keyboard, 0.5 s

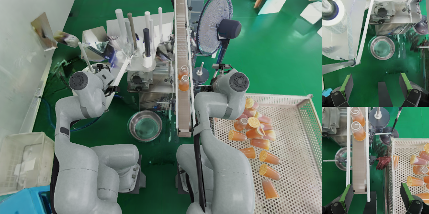R 272 791 504, 3 88 47, 100 -1 -3, 88. L -295 800 512, 0 89 46, 100 1 -1, 87. Camera 1178, -1 89 45, 100 1 0

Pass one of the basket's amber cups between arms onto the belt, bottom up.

R> d156 f42 k10 e4 l9
